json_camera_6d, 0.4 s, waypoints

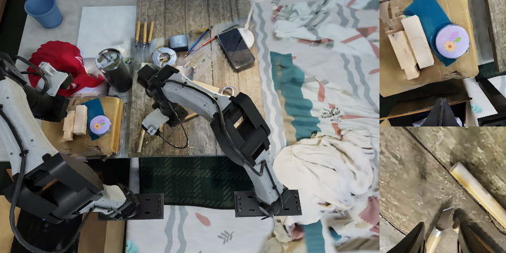R -64 -17 834, -2 42 91, -72 -63 28, 29. L -353 -37 672, 6 18 98, 97 22 -10, 0. Camera 824, -1 -33 -95
{"right": {"position": [-0.064, -0.017, 0.834], "rotation": [-0.692, 0.651, -0.313, -0.722, -0.634, 0.278], "gripper": 0.029}, "left": {"position": [-0.353, -0.037, 0.672], "rotation": [0.234, -0.959, 0.161, 0.970, 0.220, -0.100], "gripper": 0.000}}

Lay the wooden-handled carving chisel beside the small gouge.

{"right": {"position": [-0.024, -0.041, 0.833], "rotation": [-0.847, 0.497, -0.186, -0.531, -0.800, 0.279], "gripper": 0.030}, "left": {"position": [-0.352, -0.037, 0.671], "rotation": [0.234, -0.959, 0.160, 0.970, 0.220, -0.099], "gripper": 0.000}}
